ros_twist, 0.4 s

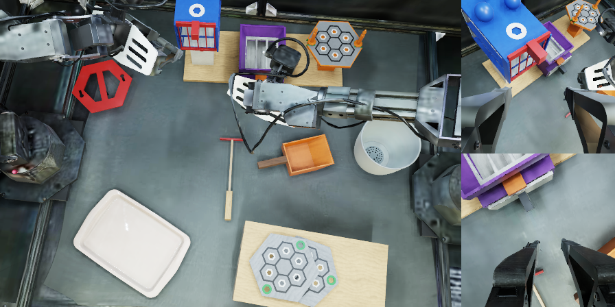R 144 -25 71, 35 -7 -93, -37 -93 -7, 21. L 166 171 267, 49 -52 -69, -60 -78 17, 54. Camera -225 24 916, 29 2 -96, 10 -99 1

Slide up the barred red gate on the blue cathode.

right_twist: {linear: {x: -0.082, y: -0.010, z: 0.011}, angular: {x: 0.16, y: 0.24, z: -0.65}}
right_gripper: {position: 0.034}
left_twist: {linear: {x: 0.015, y: -0.045, z: 0.001}, angular: {x: 0.27, y: 0.16, z: 0.63}}
left_gripper: {position: 0.048}
